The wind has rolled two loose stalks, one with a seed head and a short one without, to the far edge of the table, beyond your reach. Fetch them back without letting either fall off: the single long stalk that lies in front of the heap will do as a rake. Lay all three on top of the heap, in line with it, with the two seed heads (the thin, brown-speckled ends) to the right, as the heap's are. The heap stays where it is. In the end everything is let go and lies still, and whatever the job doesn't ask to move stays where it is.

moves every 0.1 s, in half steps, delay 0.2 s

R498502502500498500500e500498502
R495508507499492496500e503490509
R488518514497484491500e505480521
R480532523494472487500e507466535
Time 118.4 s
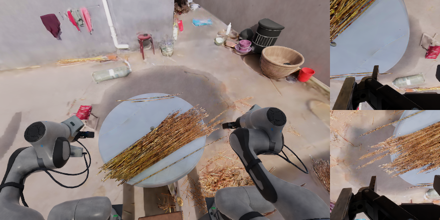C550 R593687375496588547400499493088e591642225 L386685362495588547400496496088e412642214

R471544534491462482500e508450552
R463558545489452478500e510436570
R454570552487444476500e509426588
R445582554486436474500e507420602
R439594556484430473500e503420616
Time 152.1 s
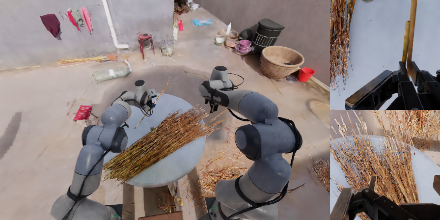C550 R578718436500600499525499403087e590624319 L464753469510598518411500546013e425662344

L501506506
L502502510
L502502510
L502502510
L502502510
L502502510
L502502510
L501502508
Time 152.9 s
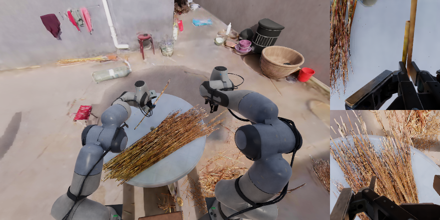C550 R578718435500600499525499403087e590624319 L463754467509598518411500546013e425662344

L501502508
L501502506
L501502504
hold
hold
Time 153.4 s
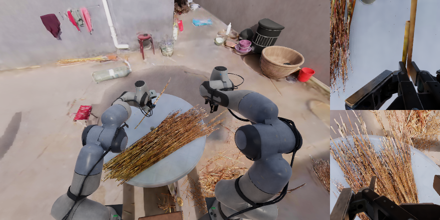C550 R578718435500600499525499403087e590624319 L464755468510598518411500546013e425662344

hold
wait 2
L499500478500504500490
L500498458500508500490
L501498427500514500490
L497494396498520500490
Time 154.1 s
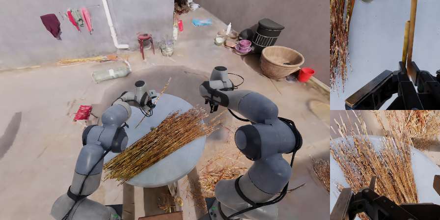C550 R578718435500600499525499403087e590624319 L464755469510598519411500546013e425661344

L492488377496524501490
L488482365496524501490
L485480358496526501490
L484482354498526502490
L481484382498520502490
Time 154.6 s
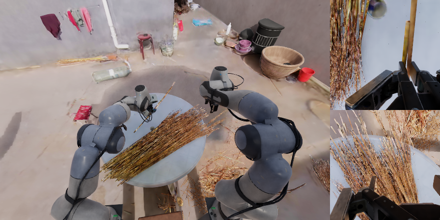C550 R578718435500600499525499403087e590624319 L466756456512598518417500555013e424652338

L479486382498520502490
L480488380498522500490
L481490372500524500490
L482490392500518500490
L483488386498518500490
